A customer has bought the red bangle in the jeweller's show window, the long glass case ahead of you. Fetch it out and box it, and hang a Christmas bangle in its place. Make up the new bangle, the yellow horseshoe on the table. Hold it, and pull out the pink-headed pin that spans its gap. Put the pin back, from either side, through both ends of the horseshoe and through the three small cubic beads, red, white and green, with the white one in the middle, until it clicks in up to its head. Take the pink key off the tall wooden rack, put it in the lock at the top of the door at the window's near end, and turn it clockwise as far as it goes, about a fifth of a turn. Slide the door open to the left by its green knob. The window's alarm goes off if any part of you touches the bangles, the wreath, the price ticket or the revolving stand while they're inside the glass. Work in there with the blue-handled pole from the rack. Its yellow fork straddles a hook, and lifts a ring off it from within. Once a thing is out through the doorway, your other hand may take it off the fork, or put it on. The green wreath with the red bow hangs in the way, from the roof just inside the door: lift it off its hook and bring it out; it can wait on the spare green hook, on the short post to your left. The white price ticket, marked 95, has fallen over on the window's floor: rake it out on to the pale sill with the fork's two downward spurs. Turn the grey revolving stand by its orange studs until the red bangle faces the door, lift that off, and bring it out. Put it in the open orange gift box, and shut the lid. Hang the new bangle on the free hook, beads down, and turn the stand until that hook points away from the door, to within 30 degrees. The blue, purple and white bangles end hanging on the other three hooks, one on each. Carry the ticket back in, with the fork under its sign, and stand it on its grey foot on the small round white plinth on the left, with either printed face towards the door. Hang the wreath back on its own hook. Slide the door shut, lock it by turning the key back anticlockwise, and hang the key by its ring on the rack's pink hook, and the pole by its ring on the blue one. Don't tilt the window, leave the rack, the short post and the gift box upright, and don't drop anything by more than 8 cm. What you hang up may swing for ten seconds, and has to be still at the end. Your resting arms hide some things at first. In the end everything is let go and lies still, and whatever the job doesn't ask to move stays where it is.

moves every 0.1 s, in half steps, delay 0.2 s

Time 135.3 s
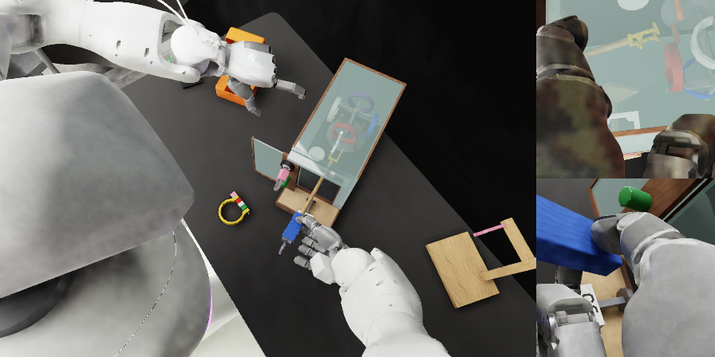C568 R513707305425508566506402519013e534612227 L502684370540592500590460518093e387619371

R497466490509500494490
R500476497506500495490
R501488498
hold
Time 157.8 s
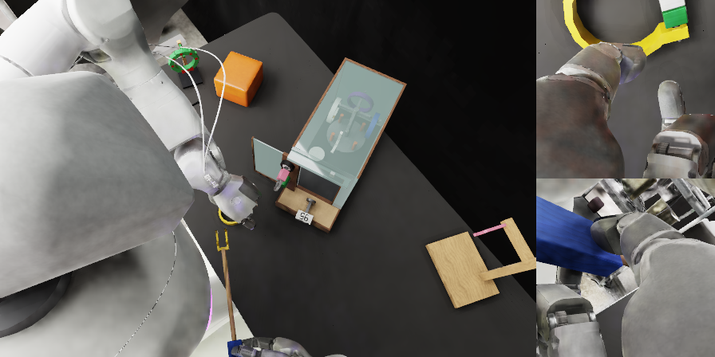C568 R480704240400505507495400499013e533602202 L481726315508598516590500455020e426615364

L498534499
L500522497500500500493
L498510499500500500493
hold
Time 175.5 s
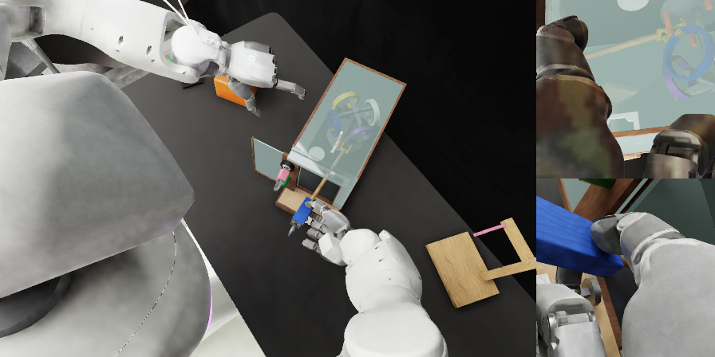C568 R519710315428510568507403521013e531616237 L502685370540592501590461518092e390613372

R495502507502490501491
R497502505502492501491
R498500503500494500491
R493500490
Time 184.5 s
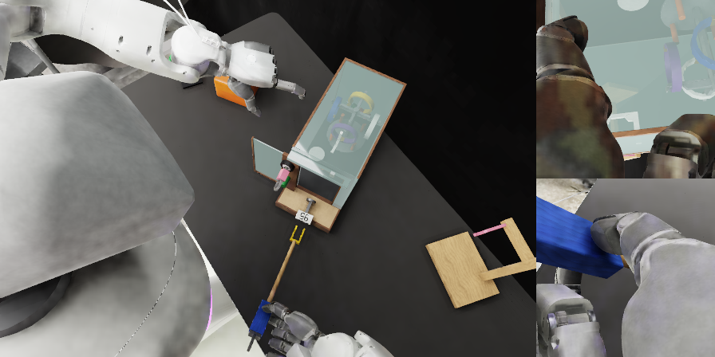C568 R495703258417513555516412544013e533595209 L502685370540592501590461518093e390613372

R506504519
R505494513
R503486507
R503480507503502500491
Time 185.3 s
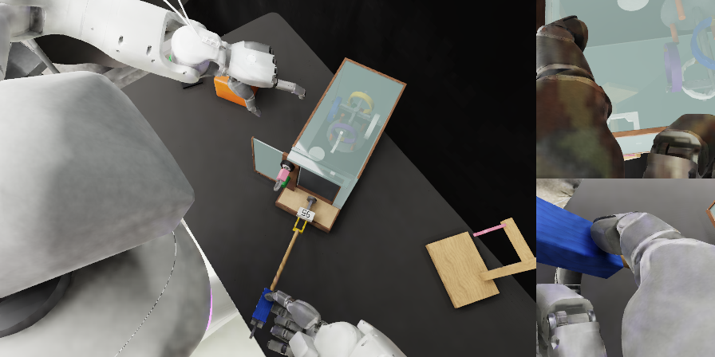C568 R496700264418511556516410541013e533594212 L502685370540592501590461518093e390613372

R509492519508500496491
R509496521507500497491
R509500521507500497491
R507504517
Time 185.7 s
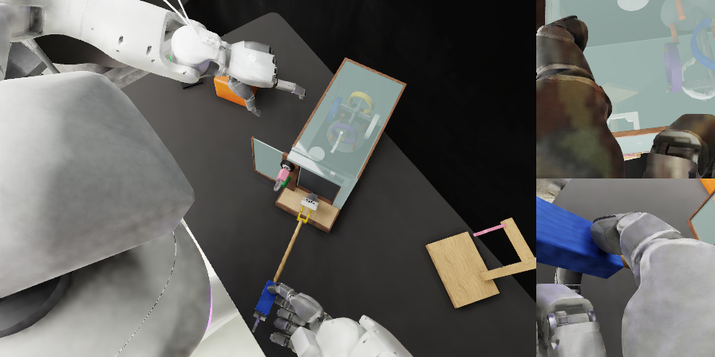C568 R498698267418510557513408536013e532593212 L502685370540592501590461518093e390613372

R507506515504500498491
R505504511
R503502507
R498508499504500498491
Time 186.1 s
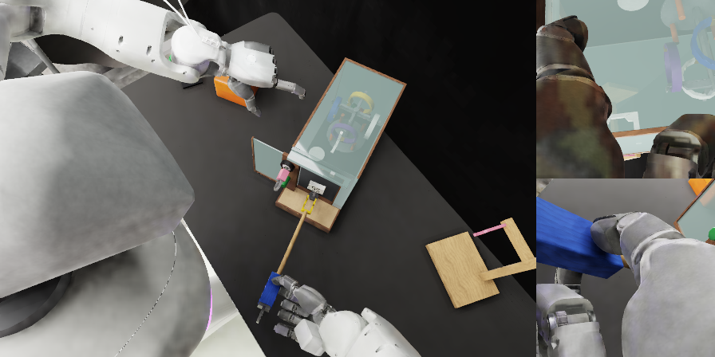C568 R500699271419510557512406533013e533594213 L502685370540592501590461518093e390613372

R494516491507500497491
R492524484508500496491
R492528480511500495491
R494530484510500497491
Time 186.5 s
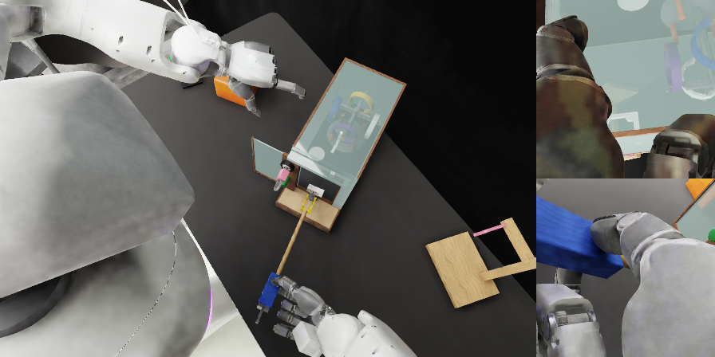C568 R499701271419509557510405529013e533597213 L502685370540592501590461518093e390613372

R495532489510500497491
R496532495510500497491
R498532496508500496491
R498530496508500496491
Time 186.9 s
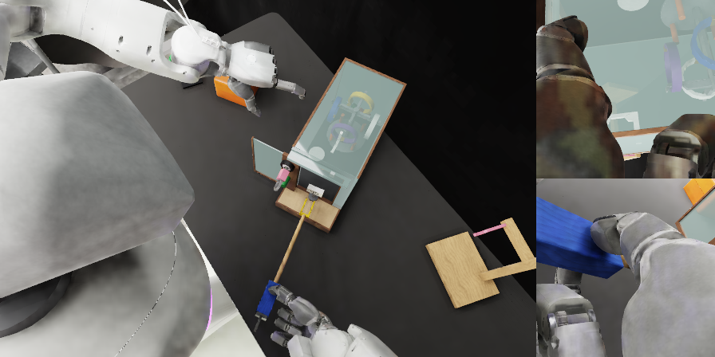C568 R498707268419507558507403522013e534603212 L502685370540592501590461518093e390613372

R498530496508500496491
R497522498507500497491
R497516498504500498491
R500508500
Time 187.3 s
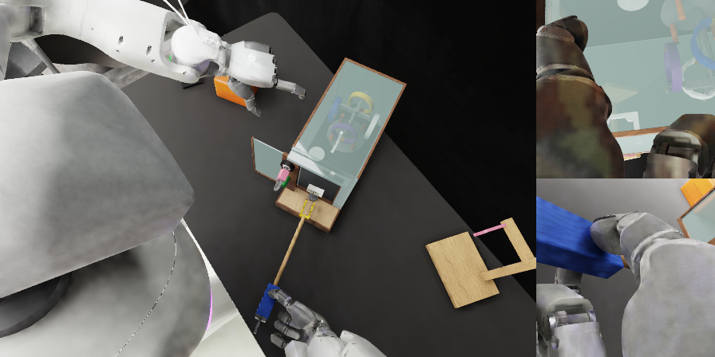C568 R498714267419506558504401515013e534610212 L502685370540592501590461518093e390613372

hold
hold
hold
hold
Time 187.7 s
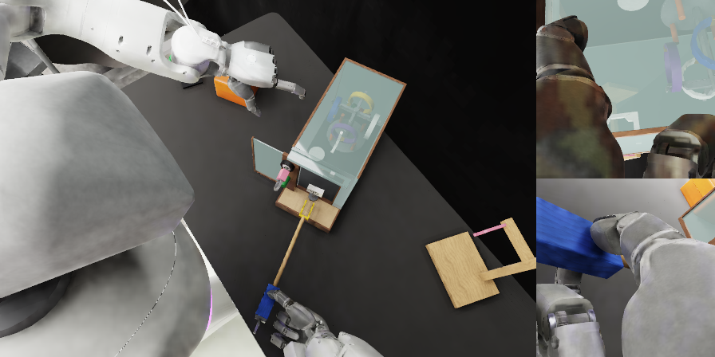C568 R498715267419506558503401514013e534612213 L502685370540592501590461518093e390613372

R504502505503500500491
R506506509
R510506514
R512504521503500500491
R511502523
R509500521
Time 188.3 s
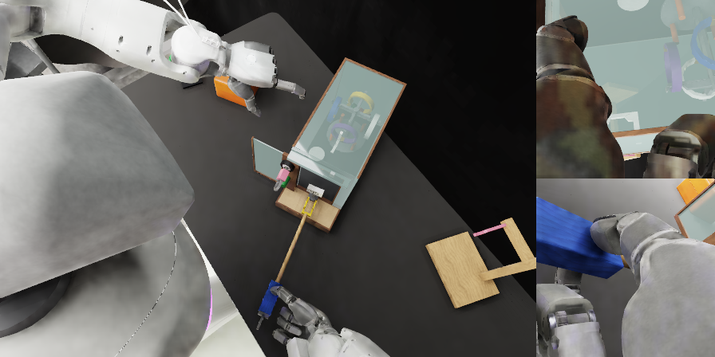C568 R500716270419505559503401513013e534613214 L502685370540592501590461518093e390613372

R508500523
R508500523
R507492515
R503482507
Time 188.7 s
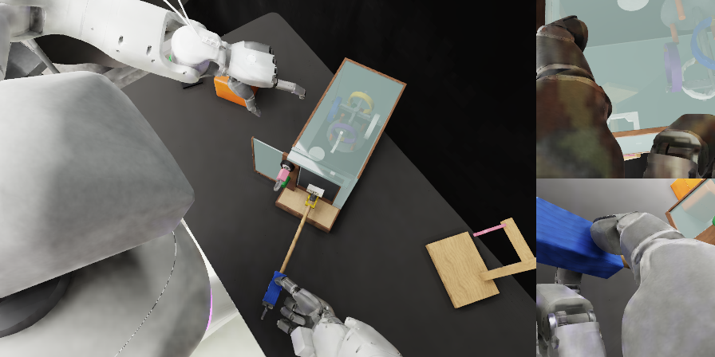C568 R502717274419505559503401512013e534614217 L502685370540592501590461518093e390613372

R500476503
R503474500
R503476502
R502478504
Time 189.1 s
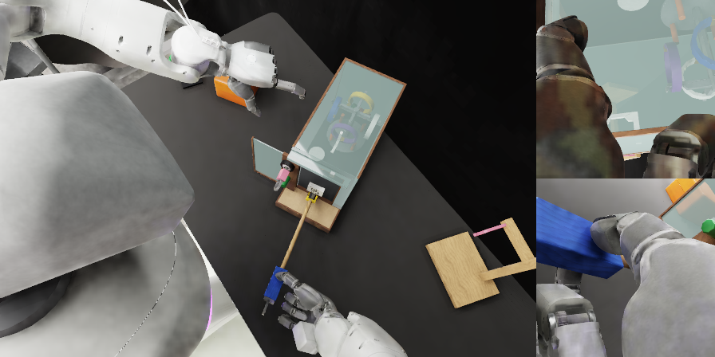C568 R502713276419505558503401512013e534611217 L502685370540592501590461518093e390613372

R508486523
R514494542501498498491
R514498549501494498491
R516502550
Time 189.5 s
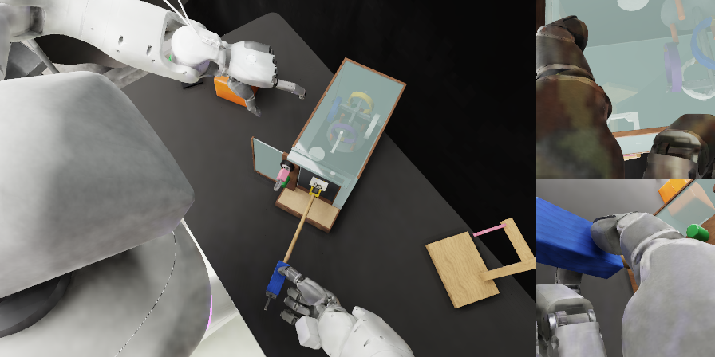C568 R504709278419505559503401512013e535608216 L502685370540592501590461518093e390613372

R512502548502496501491e497516525
R508502545e497516522
R508502545500498500491
R504500542500496500491
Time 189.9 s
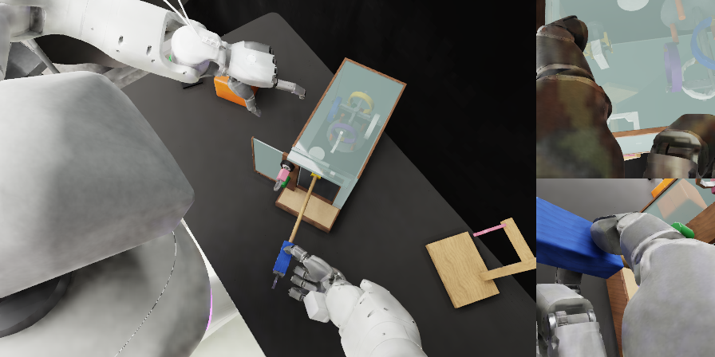C568 R507709289417505556502401511013e534610223 L502685370540592501590461518093e390613372

R504500540
R505502538500496500491
R503502527
R502500518
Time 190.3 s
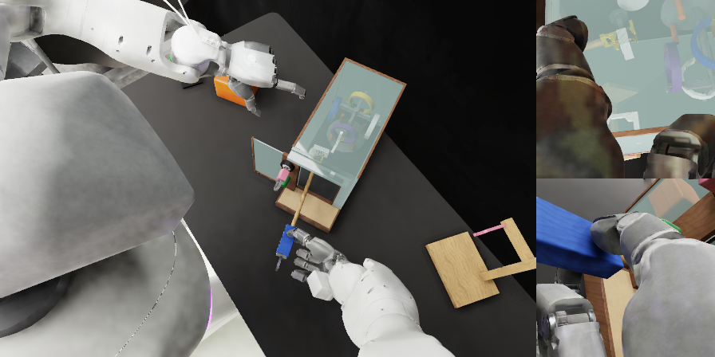C568 R509709300416505554501401511013e533612230 L502685370540592501590461518093e390613372

R500500510
hold
hold
hold
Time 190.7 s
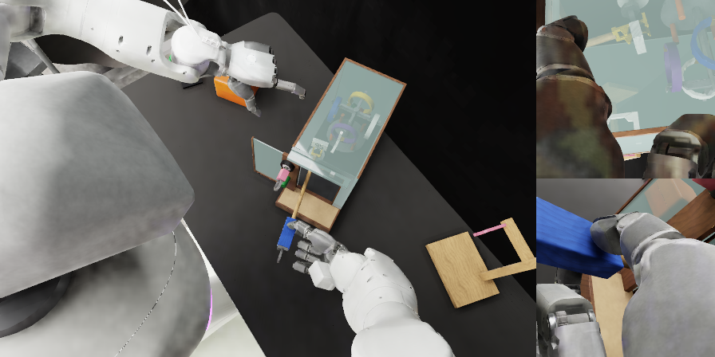C568 R509709303416505553501401511013e533614233 L502685370540592501590461518093e390613372

R500504503
R500510507
R499512504 L482508522495488494492
R499512502 L464514543486474488492
R499518502 L444520565478462482484
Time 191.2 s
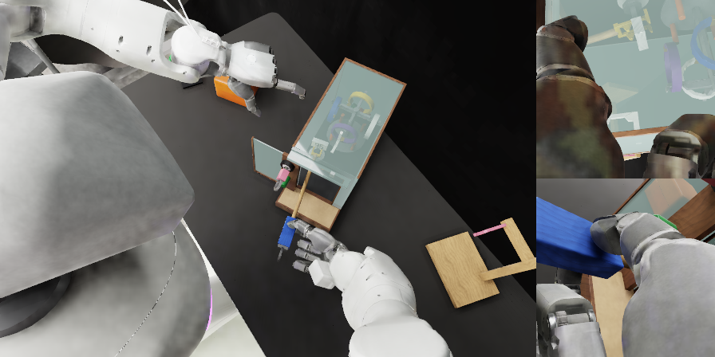C568 R509711304416505553501401511013e532615234 L502685371541591501589460520092e389613371

R499522502 L432524579473454479487
R495516487 L424522586473452479486
R489508475 L427514585475452480490
R490504469 L427506585478450479486
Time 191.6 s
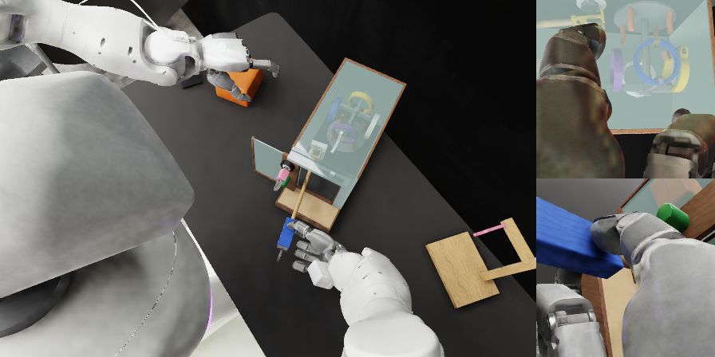C568 R509714304415505553501401511013e532618235 L490689386554584500572454552070e379616370

R490500469 L425500584480450481490
R490494456 L418504574480450481489
R488488445500502497491 L410506564481450482492
R488482435501506498491 L402516548477454484500
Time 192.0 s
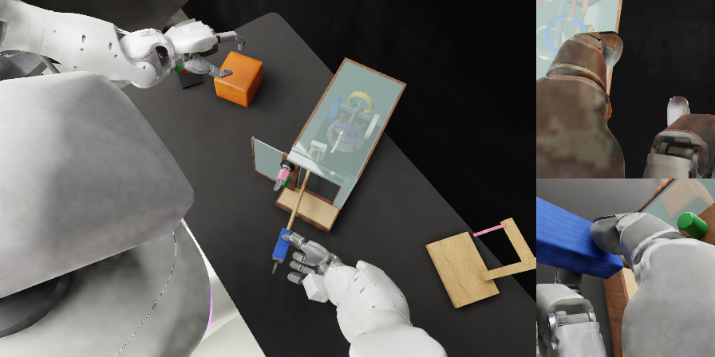C568 R506715297415504553502401511013e533616230 L473690404565575509539457581048e369617367

R489476429 L398522536473458483500
R490476421 L394528525470460484500
R486478419502502497491e499476418 L392532517470462484500
R484480420504500498491e495482418 L399532511470466486500
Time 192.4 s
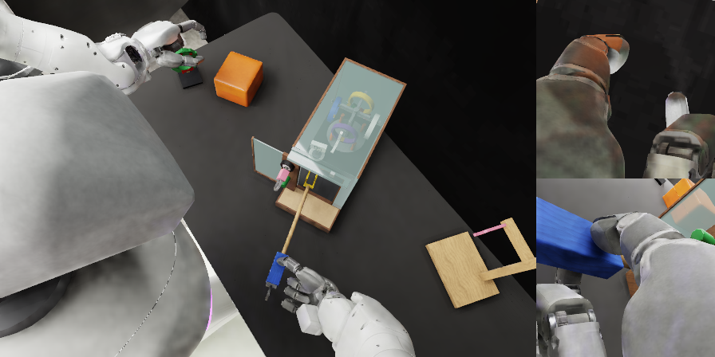C568 R503711281416505555501401510013e534611219 L452693414570569519502472596043e361616363

R484482422506498499491 L405532509472468487500
R470492435506480502491 L429524506480476491500
R457500447507464505491 L450516504486486495500
R452504498506462499491 L477508501492494497500
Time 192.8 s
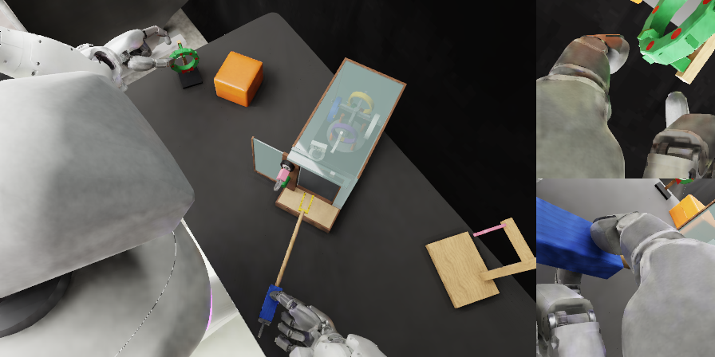C568 R498707264414504551500400507013e534607206 L431700417572565522475494597043e354614359

R455504546505462493491 L494502501
R455502571501466491491
R455500581500474490491
R448494581500488493491
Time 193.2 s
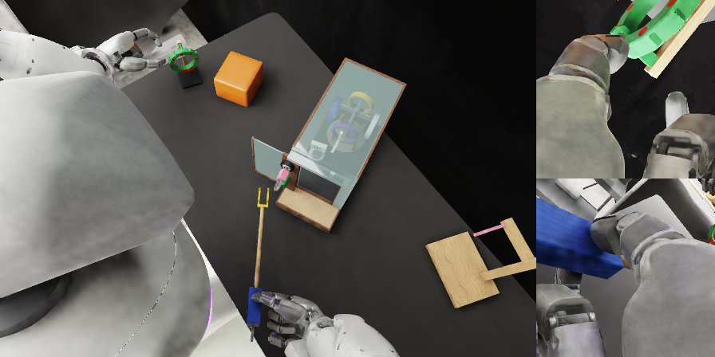C568 R490707265404503528498400503013e534608213 L427701417572565523471499596043e353614358

R440492578499500494491
R440498578501512498491
R442504579506520502491e495538524
R448510573509530504491e496554509
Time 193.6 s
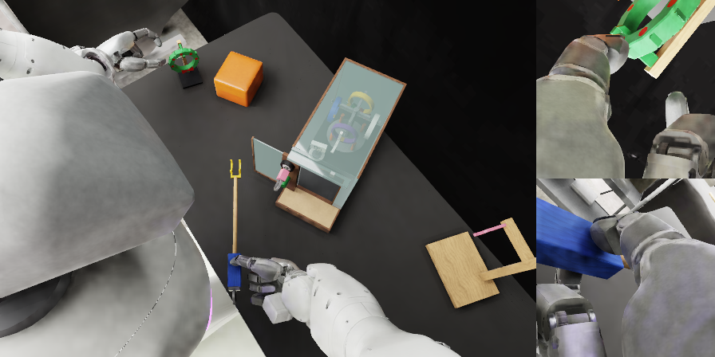C568 R478706283402509519491400503013e533608229 L427701417572565522471499596042e353614358

R453514572510540507491
R463514552507532505491
R473510535505520503491
R487504518503510502491
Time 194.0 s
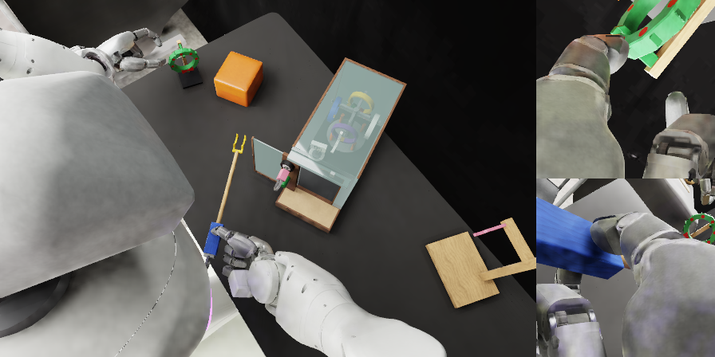C568 R466709301410504544495400499013e532619233 L427701417572565522471499596042e353614358

R498502503
hold
hold
hold
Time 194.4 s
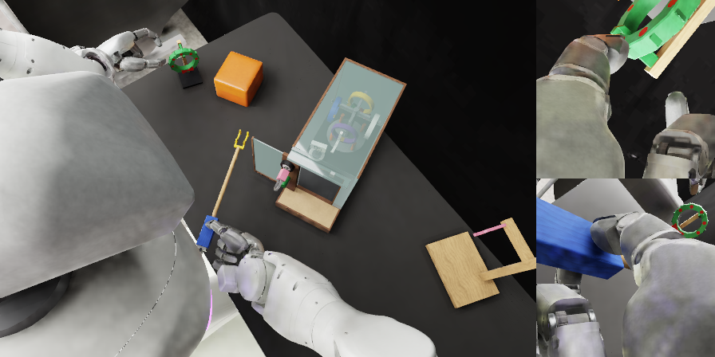C568 R464710304413502550496400497013e531623234 L427701417572565522471499596042e353614359

hold
L512510501500496500500
L524522505500492500500
L530528506500494500494
L530528506500496500494
L524520505
L515512503
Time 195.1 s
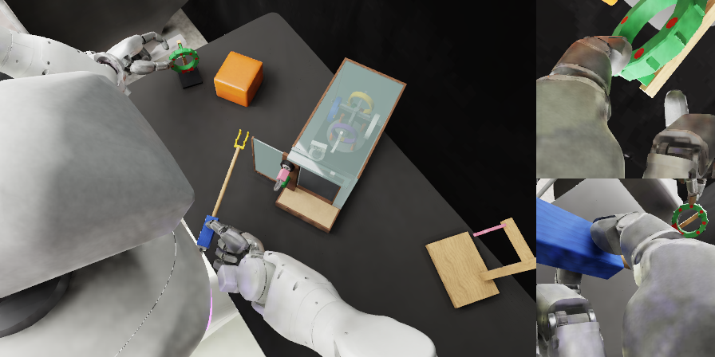C568 R464710304413502550496400497013e531623234 L431705418571565526467499594039e358617361

L506506502500500500465
L502502501500500500465
L500500500500500500492
L500500500500500500492
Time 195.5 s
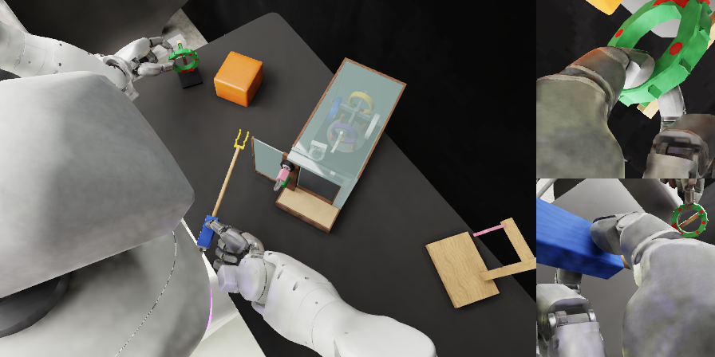C568 R464710304413502550496400497013e531623234 L434708419571565526466499594011e362619363

L500500500500500500492
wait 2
L500490500
L500482500
L505484486500504500492
L511488471500510500492
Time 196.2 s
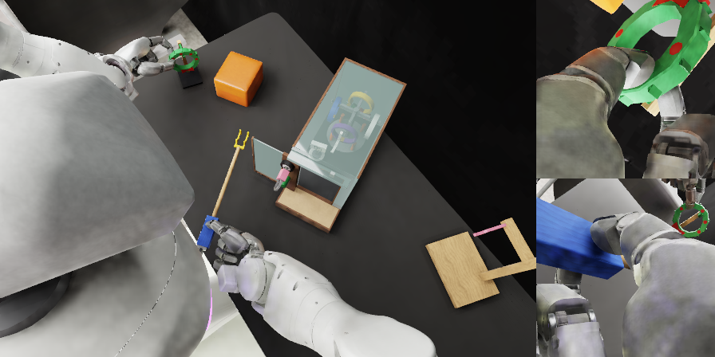C568 R464710304413502550496400497013e531623234 L434707419571565526466500594011e361619363

L517502448501520496492
L521516429501528491492
L537526413499536492492
L552528407497542490492
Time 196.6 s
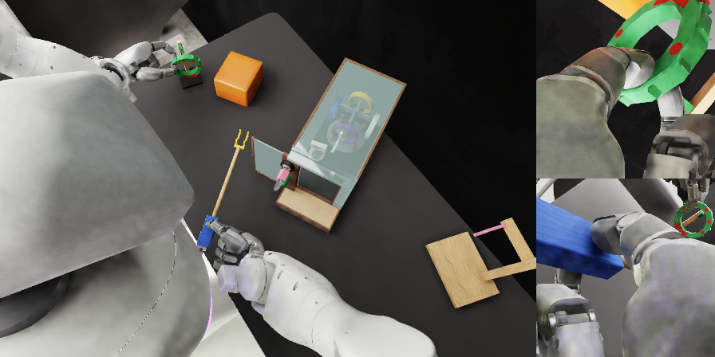C568 R464710304413502550496400497013e531623234 L437706410576563517478500598011e360618362

L576510421495540497492
L594494437494534505492
L605488445501526506492
L605492445507518505492
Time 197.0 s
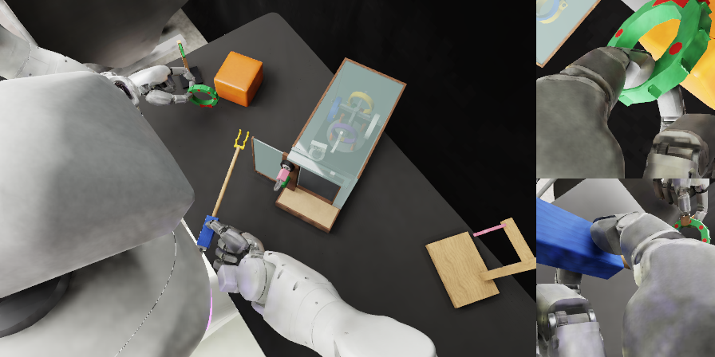C568 R464710304413502550496400497013e531623234 L451710392579561492507503600011e364621364

L594484437505516503492e537520509
L580476432506514502492e528516505
L553484447503510502492
L538484463502508501492
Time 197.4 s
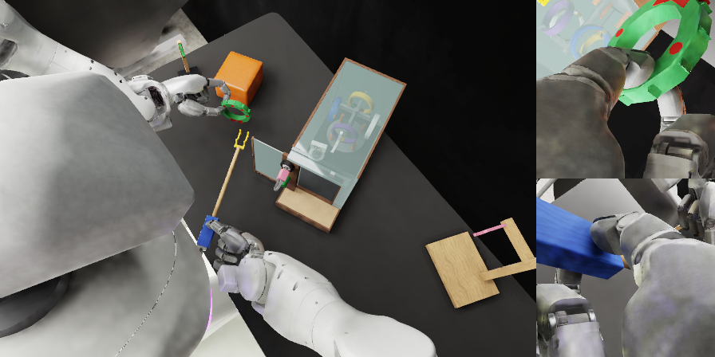C568 R464710304413502550496400497013e531623234 L472706379575564483522500598011e373624367

L517490483
L505496496
hold
hold
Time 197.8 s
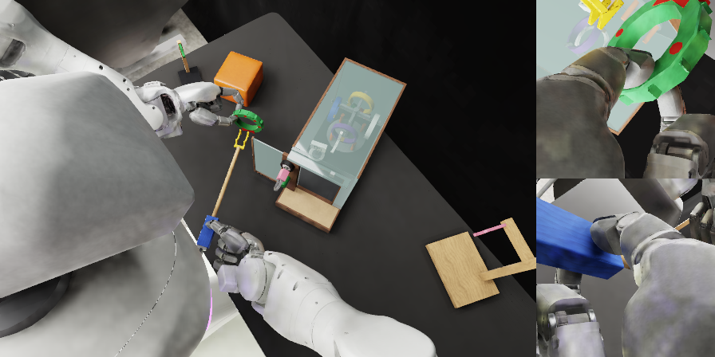C568 R464710304413502550496400497013e531623234 L479704372574565481526499597011e376624368

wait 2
R501498508
R502498518
R501498526
R504498532
R506498533
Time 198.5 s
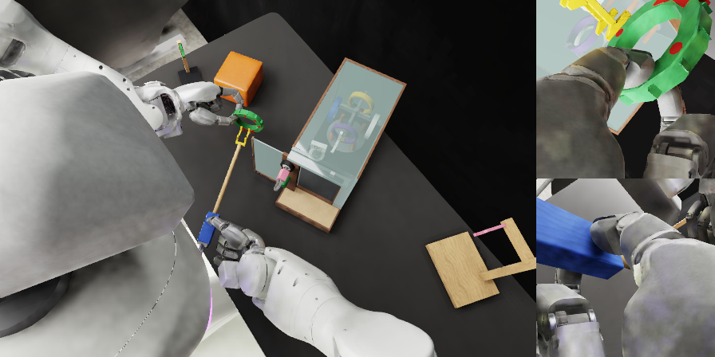C568 R465709307414502550496400497013e531623235 L479704372574565481526499597011e376624368

R507498532
R507494527 Le489508495
R507492522 Le487510494
R502488511 L496504499
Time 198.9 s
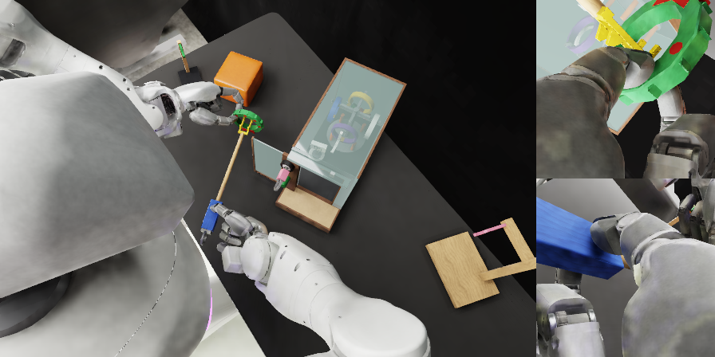C568 R466709314414502550496400497012e530623238 L479704372574565481526499597011e376624368

R499484502
R501488498
R503492500
R500496500 L500500500500500500530
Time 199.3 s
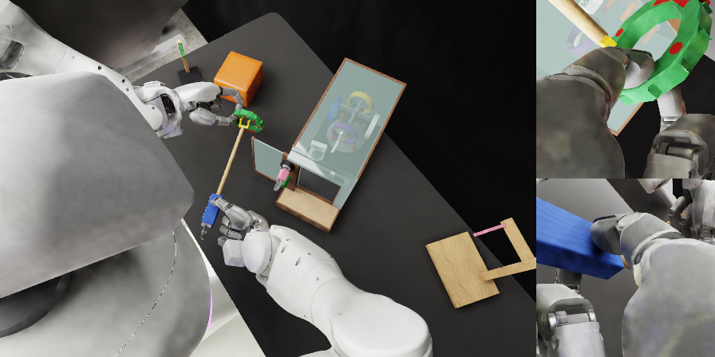C568 R467706316413502550496400497012e530622239 L479704372574565481526499597011e375625367

L500500500500500500530
L500500500500500500520
hold
hold
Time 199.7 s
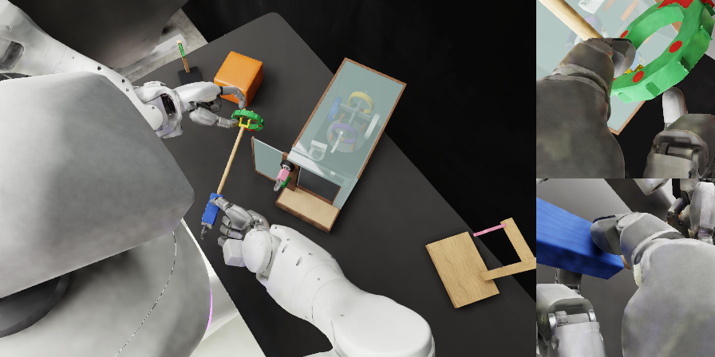C568 R467705316413502550496400497012e530621239 L479704372574565481526499597034e375626367

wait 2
L486490502
L473478507
L473464507505506503500
L475454504509512504500
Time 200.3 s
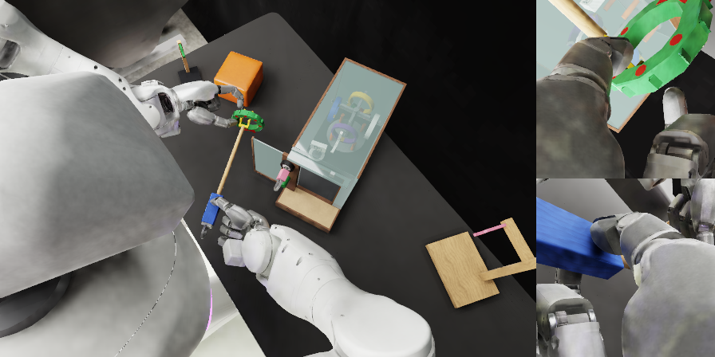C568 R467705316413502550496400497012e530621239 L478703372574565481526499597035e373625367

R505502476501488498491 L509446494520528509515
R508506451504476498491 L541440480530544516515
R513508430504468498491 L552440478533546519518
R514506414504464498491 L552448478535546520513
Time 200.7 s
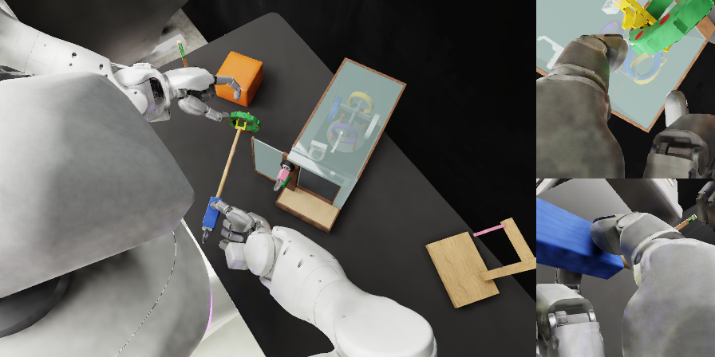C568 R467705313410502544495400496012e531620238 L476692371565572476543491590046e366618365

R521500412500470500491 L553450477535548520518
R524496411495476504491 L553454477534548522513
R527492414489482505491e510480451 L555460475534548522519
R529488415487488505491e511480444 L554462472534548522515e564494516
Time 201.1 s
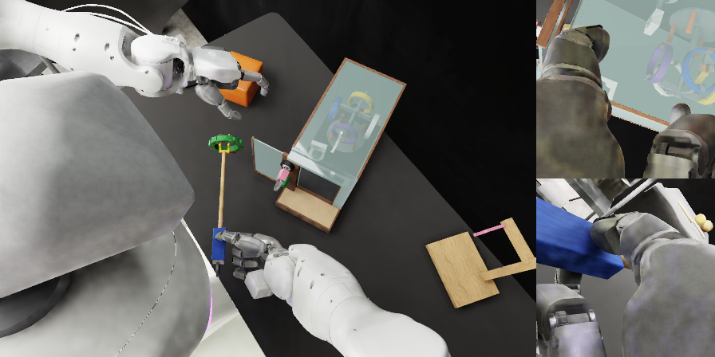C568 R470706294402502521497400494012e532616233 L487682366543587478574480564069e372615368

R533490416487496505491 L554466465534548522514e573492515
R535490417485502504491 L552474458534548522509
R541492419483510503491 L553474457533546519500
R544494421484516501491 L549480456532544518500
